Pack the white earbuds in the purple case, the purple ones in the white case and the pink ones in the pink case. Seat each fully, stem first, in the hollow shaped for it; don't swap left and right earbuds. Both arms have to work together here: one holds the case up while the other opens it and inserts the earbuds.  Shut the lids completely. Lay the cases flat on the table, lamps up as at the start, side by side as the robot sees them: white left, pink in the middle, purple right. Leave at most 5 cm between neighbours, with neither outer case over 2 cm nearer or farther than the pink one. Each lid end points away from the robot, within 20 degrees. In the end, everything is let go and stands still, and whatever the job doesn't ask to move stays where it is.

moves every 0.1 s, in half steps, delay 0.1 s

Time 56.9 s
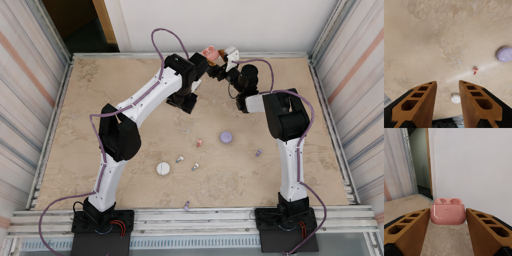C561 R523692439436488576577500564060 L493704382492599515589514456034

R509536493489498500490 L549568451465536505500
R507534494489498500490 L540560458467530506500
R507534494488498502490 L542566448465532505500
R507534494488500502490 L539564445465532507500
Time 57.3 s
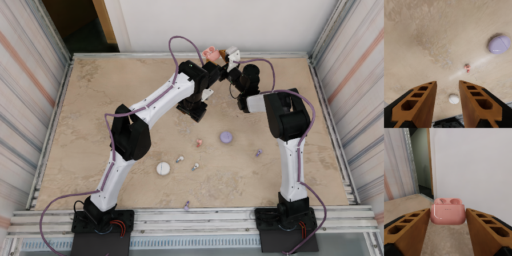C561 R524692439435488575576500565060 L502711377492599507580511441034

R508534497488500502490 L532560446467530506500
R508534497489500500490 L528562451469526506500
R508534497489500500490 L516560457472522505500
R508534497489500500490 L509558463474518504500
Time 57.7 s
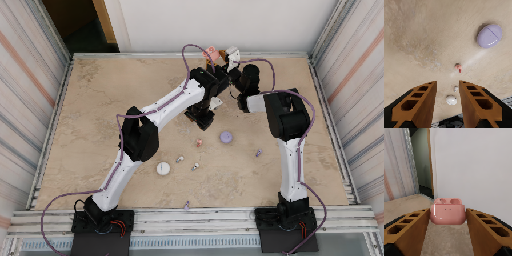C561 R524692439435488575576500565060 L508717372491600501572507431034

R508534497489500500490 L508554466476514505500
R508534497489500500490 L506554470478512506500
R508530497491500501490 L505556474481508505500
R505524498493500501490 L501556477481506505500
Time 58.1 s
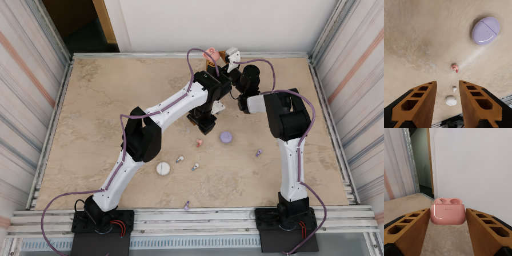C561 R524694438435490575576501565060 L509719370491600499568506427034

R503518499 L499556482483504504500
R500514500 L498554484483504504500
R500514500 L498556484483504504500
R500514500 L498548484484504502500
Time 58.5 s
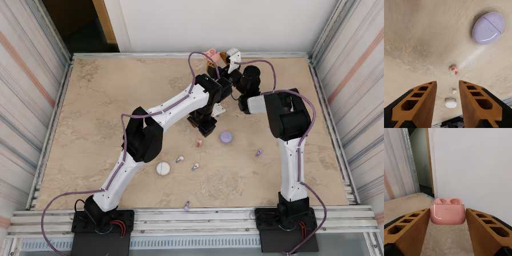C561 R525695438435490575576502565060 L509722370490600498568505427034

R500514500 L499546482483504504500
R500514500 L499540482483504504500
R500514500 L498536484484504502500
R500514500 L498536484484504502500
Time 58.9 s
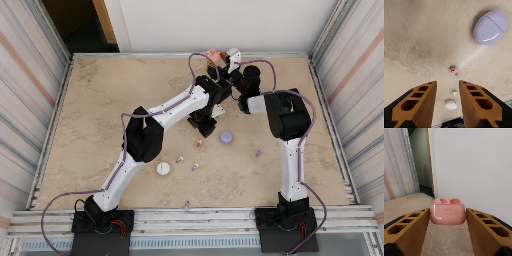C561 R525695438435490575576503565060 L509723370490599498568505426034

R500514500 L499536482484502502500
R500512500 L497536481483502504500
R500512500 L497534481483502504500
R500510500 L497534481483502504500
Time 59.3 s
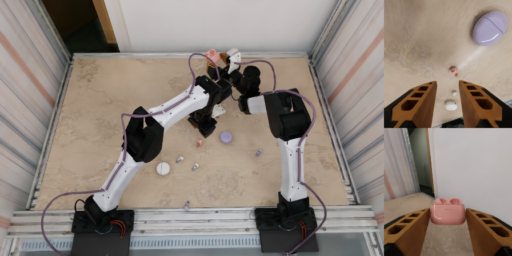C561 R525695438435491575576503565060 L509724370491600498567505426034

R499510502 L497534481483502504500
R499508502 L497534481483502504500
R499508502 L497534481483502504500
R499508502 L496530483485502504500
R499508502 L495516487490502502500
R499508502 L494502493495502502500
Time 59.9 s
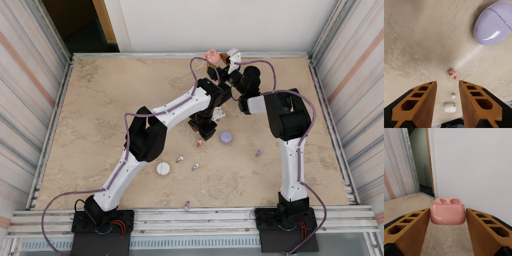C561 R525695438435491575576503565060 L509728368490599493567502426034

R499508502 L495494496
R499508502 L493494495
R499508502 L493494495
R499508502 L493494495
R499508502 L493494495
R499506502 L493494495
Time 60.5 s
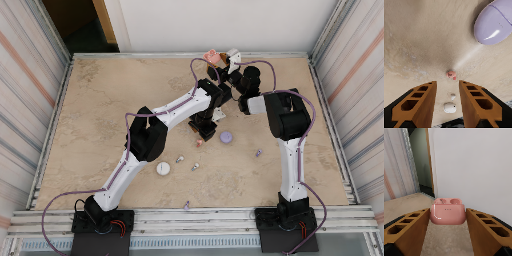C561 R525696438435491575576503565060 L509729368489599493566501425034

L493494495
L493494495
L493494495
L495494496
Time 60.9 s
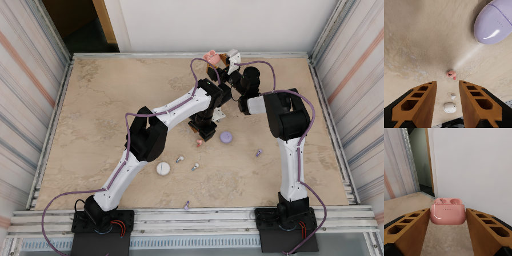C561 R525696438435491575576503565060 L509729368489599492566501425034

L496494498
L498494499
L500494500
L502494501
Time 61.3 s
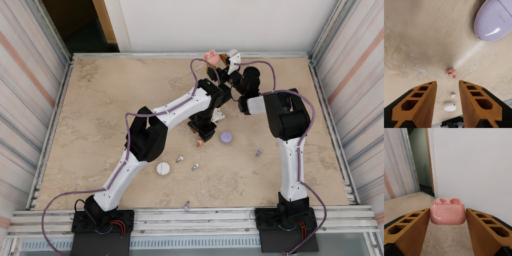C561 R525696438435491575576503565060 L509729367488599491566501425034

L501494503
L502504501
L504512502
L504522500501498498500
L504530500
L508534501
L514530504504498495500
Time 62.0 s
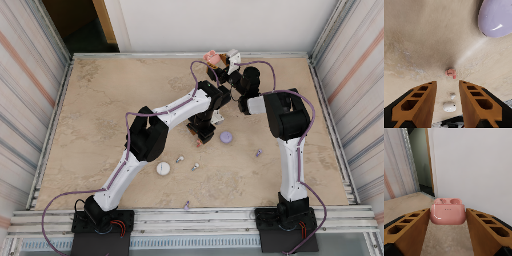C561 R525696438435491575576503565060 L507731366487599489566501425034

L515524506504498495500
L515522504504498495500
L516524503504498495500
L515526500
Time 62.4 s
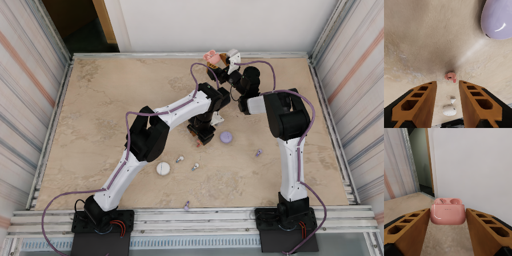C561 R525696438435491575576503565060 L508733366488599490566501425034

L513526501
L514524504
L511522505
L509520504
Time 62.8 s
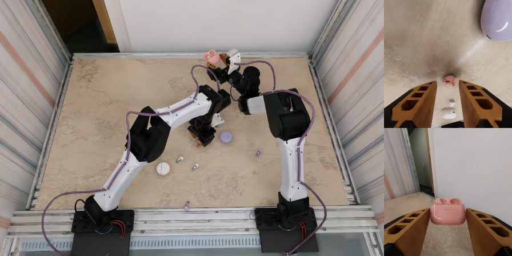C561 R525696438435491575576503565060 L509735366488599490566500425034

L509518504
L507516503
L507516503
L507516503
L508514501
L507514503
L507514503
L507514503
L507514503
L507514503
